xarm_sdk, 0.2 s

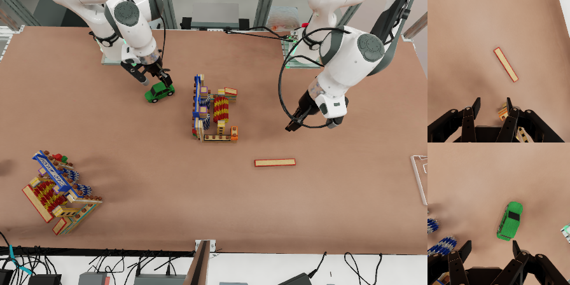R 295 -215 178, -9 1 -100, -65 -76 5, 81. L 520 317 233, 11 -16 -98, 84 -51 18, 57. Camera 839 24 935, -32 0 -95, -1 100 0
right.set_servo_cartesian([295.4, -215.1, 178.3, 177.2, 4.2, -40.6])
right.set_gripper_position(785)
left.set_servo_cartesian([520.1, 317.2, 233.4, 169.8, 4.3, 57.9])
left.set_gripper_position(547)

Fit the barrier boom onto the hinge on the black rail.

right.set_servo_cartesian([279.5, -232.3, 167.4, 177.7, -2.0, -45.1])
right.set_gripper_position(791)
left.set_servo_cartesian([547.4, 341.4, 225.7, 171.6, 7.2, 63.5])
left.set_gripper_position(551)
